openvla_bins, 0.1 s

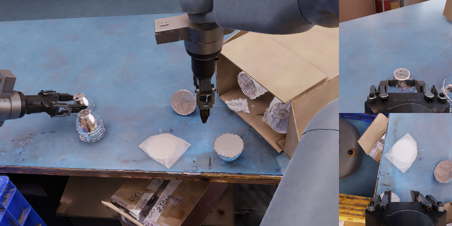R 76 -1 809, 6 69 72, -5 -72 70, 41. L -263 -30 1050, 69 -5 72, 64 49 -58, 56. Camera 719, -13 -69 -72

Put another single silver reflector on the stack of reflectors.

128 128 128 128 128 128 99 128 125 123 127 128 128 120
